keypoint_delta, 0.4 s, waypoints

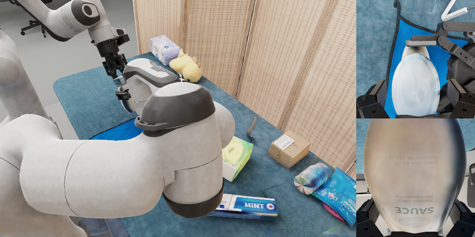R -206 560 826, -70 39 60, -67 -7 -74, 77. L -221 522 836, 35 85 -39, 66 -51 -55, 70. Camera 698, 0 65 76, 100 0 0

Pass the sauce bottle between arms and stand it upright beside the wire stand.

R501501500473497471526502529 L511519492499499499501499501
